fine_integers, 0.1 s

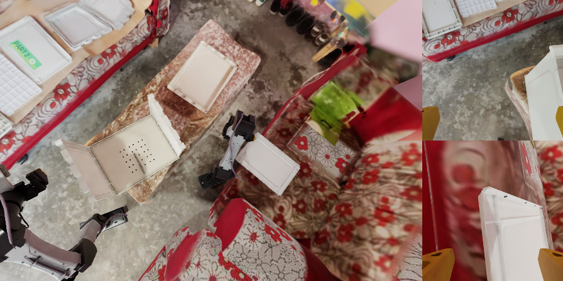R 147 -635 -85, -48 -84 -26, -38 -6 92, 67. L 253 381 393, 65 9 -75, 14 -99 0, 94. Camera 78 -73 1180, 11 -23 -97, -36 -91 18
14686,-63523,-8504,16791,-7330,-1520,6731,25320,38113,39268,-28933,-2040,-10824,9400

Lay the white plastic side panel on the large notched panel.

10600,-63733,-8192,16987,-6180,-3168,6636,25323,38109,39271,-28933,-2035,-10828,9400
